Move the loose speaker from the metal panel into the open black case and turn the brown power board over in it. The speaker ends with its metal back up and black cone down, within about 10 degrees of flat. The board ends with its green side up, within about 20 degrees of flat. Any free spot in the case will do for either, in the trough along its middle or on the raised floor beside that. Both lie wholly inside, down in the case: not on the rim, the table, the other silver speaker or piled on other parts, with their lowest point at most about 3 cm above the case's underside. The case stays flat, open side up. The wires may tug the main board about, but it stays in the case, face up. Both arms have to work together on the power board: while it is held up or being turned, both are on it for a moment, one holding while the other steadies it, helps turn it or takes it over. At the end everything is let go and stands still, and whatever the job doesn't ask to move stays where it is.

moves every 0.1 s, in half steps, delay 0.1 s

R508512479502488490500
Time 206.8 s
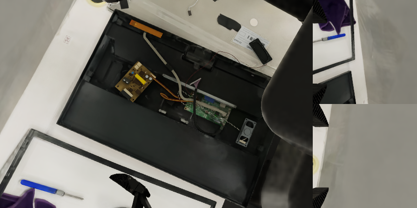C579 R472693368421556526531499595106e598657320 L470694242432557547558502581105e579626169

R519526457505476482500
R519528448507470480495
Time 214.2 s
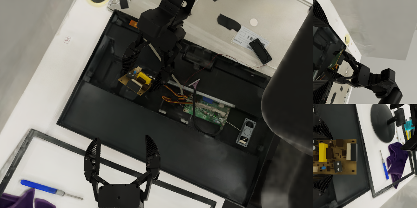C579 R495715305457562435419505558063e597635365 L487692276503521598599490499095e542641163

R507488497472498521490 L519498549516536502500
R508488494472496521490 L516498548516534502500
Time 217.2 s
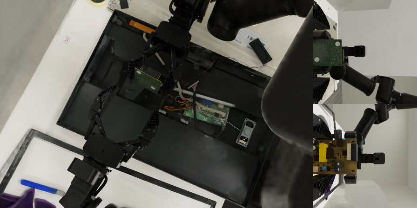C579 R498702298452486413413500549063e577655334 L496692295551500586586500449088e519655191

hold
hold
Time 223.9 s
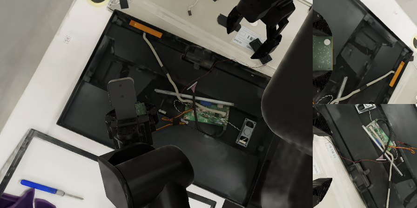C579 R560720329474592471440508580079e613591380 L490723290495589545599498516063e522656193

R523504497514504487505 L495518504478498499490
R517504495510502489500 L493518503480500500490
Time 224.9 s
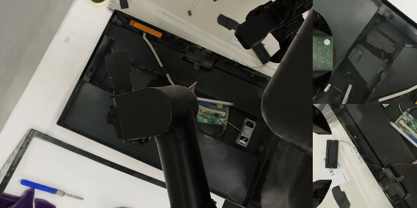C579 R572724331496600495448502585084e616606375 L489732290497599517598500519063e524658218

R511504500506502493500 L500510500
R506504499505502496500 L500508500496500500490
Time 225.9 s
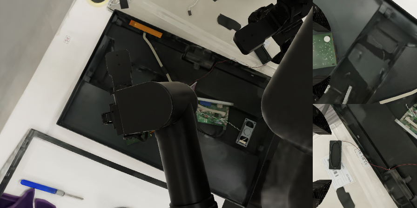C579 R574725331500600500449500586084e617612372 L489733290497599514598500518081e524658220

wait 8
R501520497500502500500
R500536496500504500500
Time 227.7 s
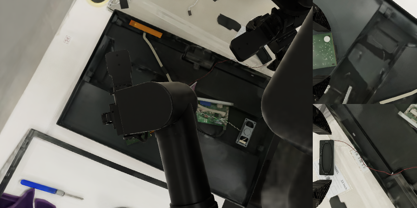C579 R574735330500600500451500587084e618619368 L489733290497599514598500518082e524658220

R501510502
R500504500500502500460
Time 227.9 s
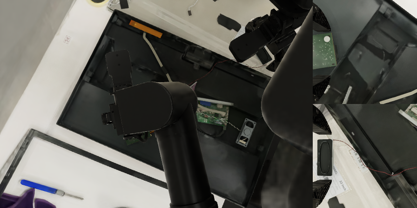C579 R574737330500600500451500587084e618620367 L489733290497599514598500518082e524658220

R498502501501502502460
R497502503501502502460
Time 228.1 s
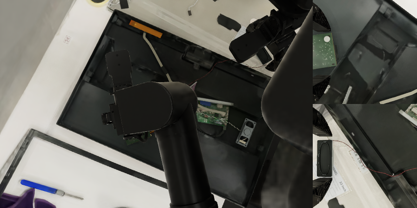C579 R574737329500600499452500587074e618620367 L489733290497599514598500518082e524658220

R499502503500500500460
R499502503500500500460
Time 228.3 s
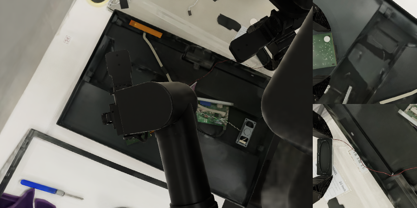C579 R574737329500600499452500588070e618620367 L489733290497599514598500518082e524658220

R500502504502500499460
R500502504
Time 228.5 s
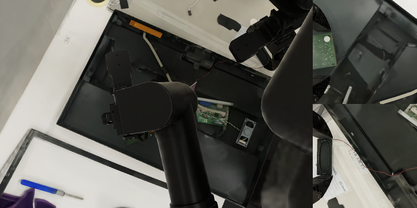C579 R574737329500600499452500588070e618620367 L489733290497599514598500518082e524658220

hold
hold
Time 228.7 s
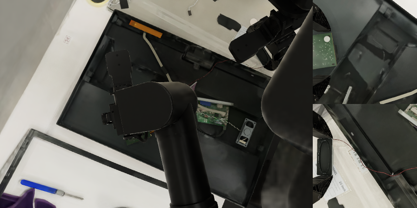C579 R574737329500600500452500588070e618620367 L489733290497599514598500518082e524658220

hold
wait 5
R496474502498502501490 L502474495516502502500
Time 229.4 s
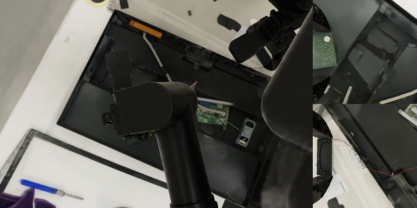C579 R574737329500600500452500588070e618620367 L489733290497599514598500518082e524658219

R492448501 L504448489532502504500
R480442500492502501490 L510446483538504503500
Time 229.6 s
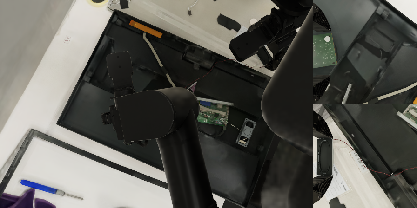C579 R574734329500600499453501588070e618618368 L489730290497598522599500517082e526658215

R475448493487504501490 L516452487539506500500
R468458492481508502490 L520462485536510498496
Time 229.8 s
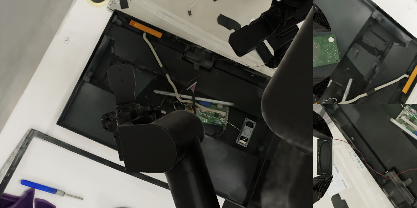C579 R572728328500600495454505589070e617614371 L490724289497593536599498514082e533659205

R464466483474510500490 L521468482535512496500
R461476484472512501490 L522472484535514496494
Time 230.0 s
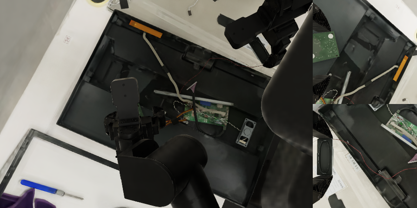C579 R570724326500599486457513589070e617611373 L493720289500588548599495509080e539657196

R453482483470514502490 L519474483533516497495e522472419
R456484484470514500490 L519476483533516497494e509472424
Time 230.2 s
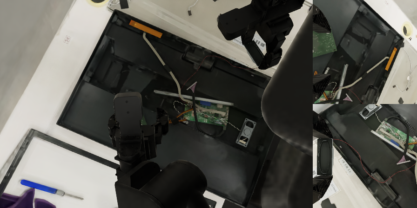C579 R566721323499597474461524589070e616609375 L496717288505580560600492502077e543655188

R453484483468514501490 L516476482532516497500
R453484483468516501490 L521478482531516495495
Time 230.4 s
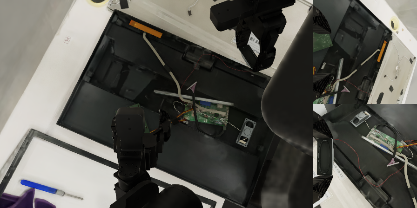C579 R561720320498593462465535587070e615608375 L498714288510571569599491495074e544652181

R453486483468516501490 L523480483533518495500
R452486479468516501490 L521482482533518495495
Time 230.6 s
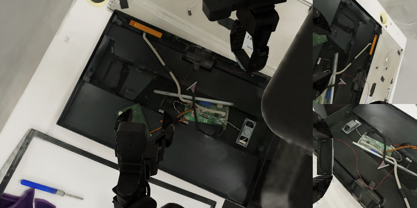C579 R557718317496587451470546584070e614608375 L500711287516562577599491487071e545650176

R452484479467516499490 L521484482531516495500
R452484479467514499490 L522482484531516495494
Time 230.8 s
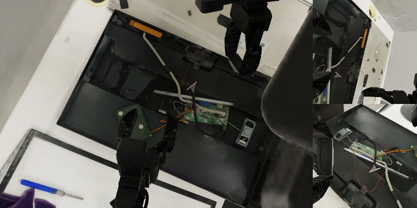C579 R553716314493580441475556579070e614611374 L503708286522551583597491479069e545648173

R450486480468516501490 L524480485533518495500
R453484477466516502490 L520480487533518497494
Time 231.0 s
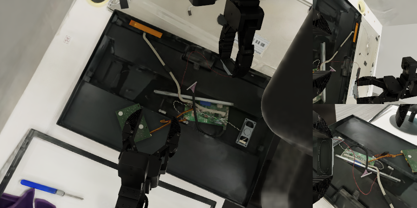C579 R548714312490572431479566572070e613614373 L506705285529540587596492472066e544648172

R457484475465514500490 L519482489533518497500
R455486476467516499490 L522482491533518495495
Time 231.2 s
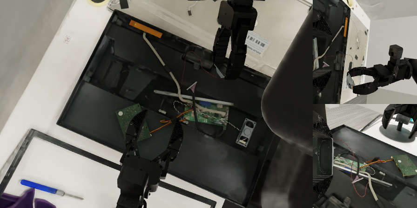C579 R544712309486563423482575564070e612618371 L508702284535528590594495465063e542649173

R454486474467516499490 L524480494533518495500
R457484475465514500490 L512490497519510498500
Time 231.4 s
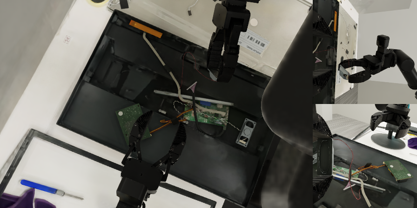C579 R539710306482553417486582555070e611622369 L511700283541515590591498458060e539651176

R455484476465516500490
R455486476465516500490
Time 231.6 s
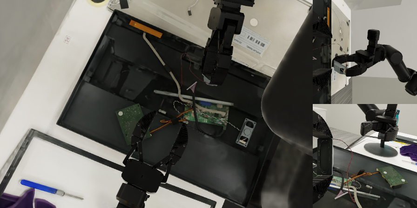C579 R535708303477541412489589545070e609627367 L512699282544511589590500456059e538652178

R456484473465514500490
R456484473467514499490
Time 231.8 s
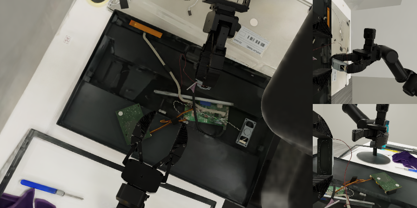C579 R531707300473530409491594533070e607631364 L511699282544511589590500456059e538652178

R454484474467516499490
R474492485480510500490
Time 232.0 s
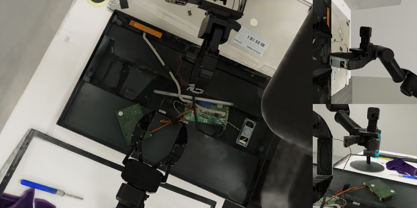C579 R526705298468518407493597522070e605636361 L511699283544511589590500456059e538652178

R477494488483508501490
R472488486478508501490
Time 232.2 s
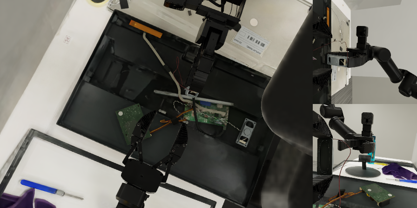C579 R524704296464512407493599515070e604638358 L512699283544511589590500456059e538652178

R472490481478508499490
R483494492487504499490
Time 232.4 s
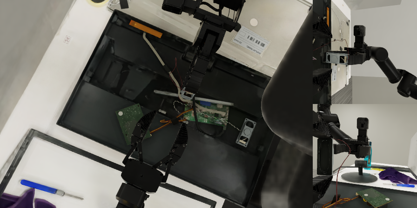C579 R521703294462504408494600507070e602641356 L512699283544511589590500456059e538652178

R487496495491504499490
R486494493489504500490e494516481
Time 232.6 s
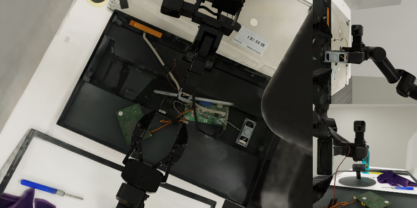C579 R520702293460500408494600503070e600642355 L512699283544511589590500456059e538652178

R485492491489504500490
R484494494489506500490
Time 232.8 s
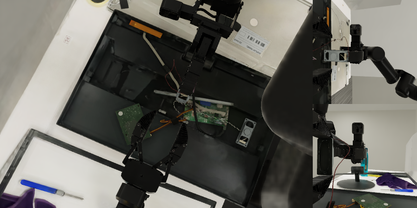C579 R518702292459497409494600499070e600644353 L512699283544511589590500456059e538652178

R487494495489506500490
R488494492489504500490
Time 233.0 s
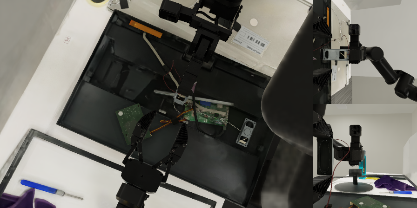C579 R517701292457494410494600496070e599645351 L512699283544511589590500456059e538652178

R489496494491504499490
R492498497
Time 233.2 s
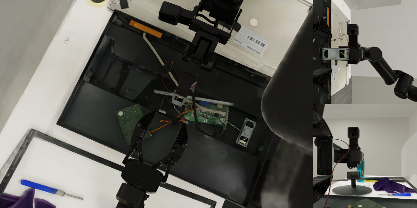C579 R516701291456490411494600492070e598646350 L512699283544511589590500456059e538652178

hold
hold
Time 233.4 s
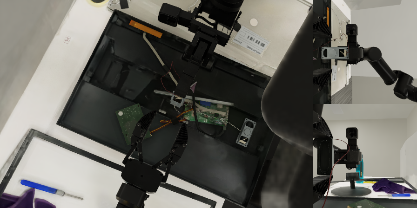C579 R515701291455489411494599491070e598646350 L512699283544511589590500456059e538652178

hold
L509504520499500498494
L517508534499500498494
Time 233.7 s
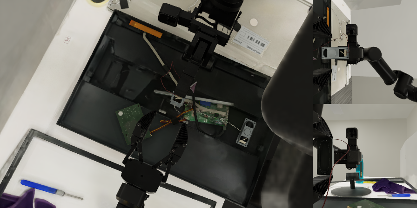C579 R515700291455489411494599491070e598646350 L512699283544511589590500456058e538652179

L518506538
L512506528
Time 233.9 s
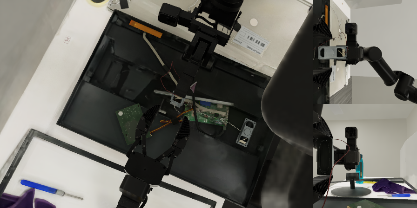C579 R515700291455489411494599491070e598646350 L514700287544511589590500456054e538653180

L508504523
L508504518
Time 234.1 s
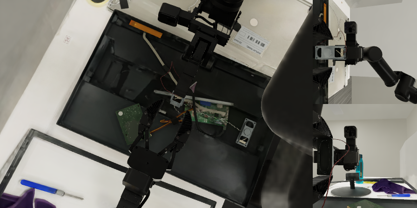C579 R515700291455489411494599491070e598646350 L515700289544510589590500456053e539653182

L506504515e487500499
L506504513e485500496
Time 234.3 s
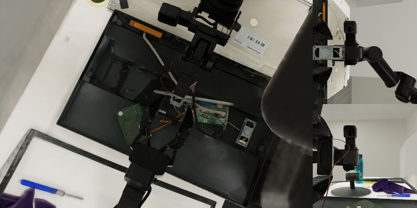C579 R515700291455489411494599491070e598646350 L516701291544510589590500456053e538654183

L507504512
L508502514
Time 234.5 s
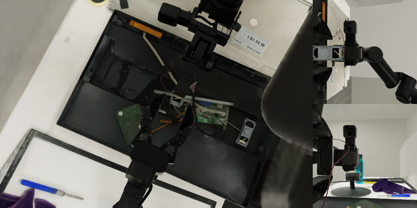C579 R515700291455489411494599491070e598646350 L516701292544510589590500456053e537654182

L506502513
L503502507500500500460
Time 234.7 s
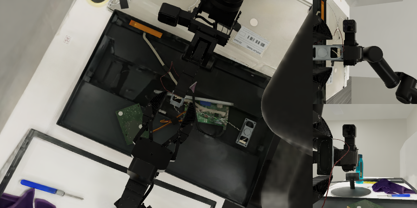C579 R515700291455489411494599491070e598646350 L517701294544510589590500456053e537654183

L499502503500500500460
L498502501500500500460e491498493
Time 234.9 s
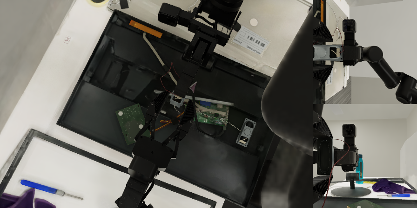C579 R515700291455489411494599491070e598646350 L517701294544510589590500456037e537654183

L500500500500500500471e491498493
L502500499500500500471
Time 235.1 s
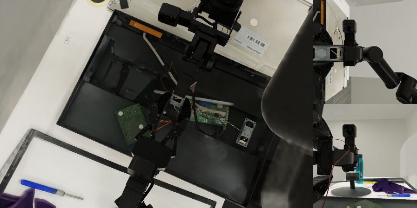C579 R515700291455489411494599491070e598646350 L517701294544510589590500456030e536654183

L502500499500500500471
hold
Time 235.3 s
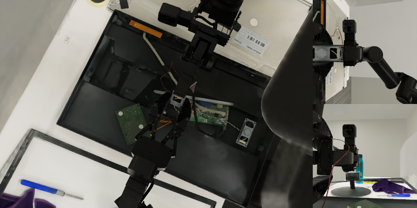C579 R515700291455489411494599491070e598646350 L517701294544510589590500456030e536654183

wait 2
R501500502500500500515
R501500502500500500515
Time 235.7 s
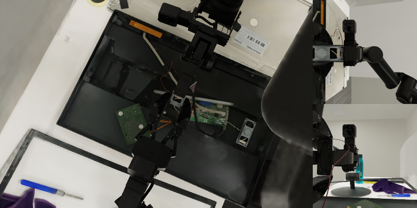C579 R515700291455489411494599491070e598646350 L517701294544510589590500456030e536654183

R514504527500500500513
R527506554500500500506
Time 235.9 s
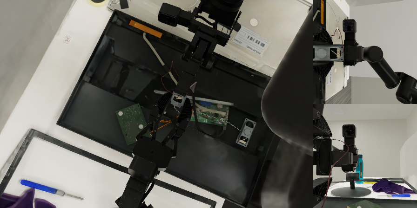C579 R516700292455489411493599490080e598646350 L517702294544510589590499456030e536654183

R522512547
R523512544 L502508488488502507490
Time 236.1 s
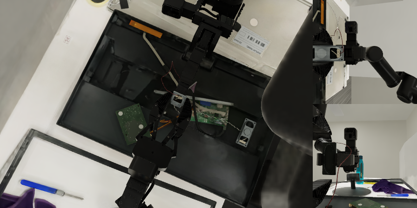C579 R518701297455489411493599491083e598645352 L517702294544510589590499456030e536654182

R530508555 L506518478476504515490
R523510543 L505510481483502512490
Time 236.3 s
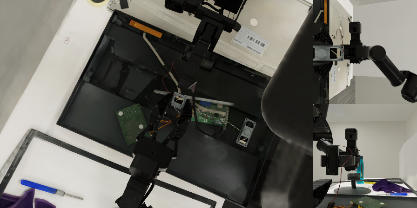C579 R521701302455488411493599490083e598644353 L518703293545518588589500455030e536653180

R517510534 L507510480483502512490
R522508541 L508522473472504516490e494478457
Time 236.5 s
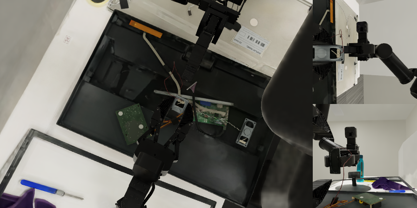C579 R523702306455489411493599491083e599643355 L518704291544525586589501454030e536651176

R527512552 L507522466469506520490e494474455
R526510550 L512520467469508520490
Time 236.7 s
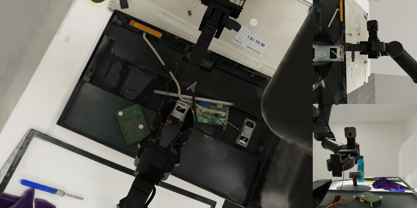C579 R525702310455488411493599490083e598642356 L519708288544537582588501453030e536649172

R516508528 L513520468470506517490
R507506510 L513518470470504517490
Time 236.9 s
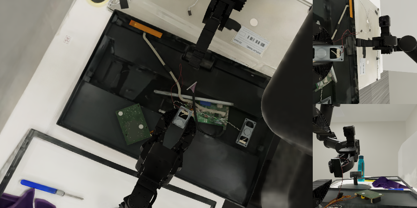C579 R527703315455489411493599491083e598641357 L520710284543550576587502450030e536647169

L513520468469506520490
L513518470471506519490
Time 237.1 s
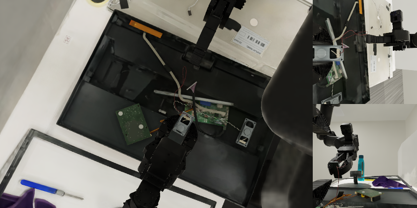C579 R527703315455489411494599491083e598641358 L521713280540561568586502449030e536645167

L513518470470506517490
L515520470470506517490
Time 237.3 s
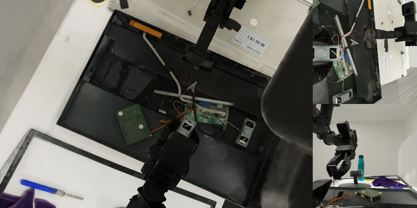C579 R527703315455489411494599491083e598641358 L521716277536571560585502447029e536644166

L513520475471506519490
L512522477470504517490
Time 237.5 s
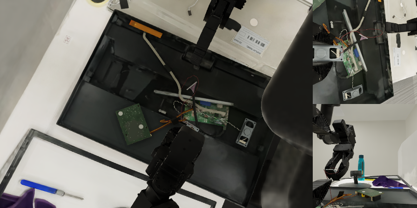C579 R528703315455489411494599491083e598641358 L522718273532580550583501445029e536645166

L511522484470504517490
L509524490471504519490
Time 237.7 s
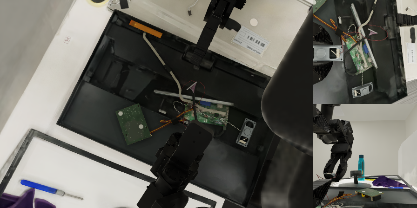C579 R528703315455489411494599491083e598641358 L523721270527588540583501444029e536646168

L508528494471502519490
L508532494471502519490
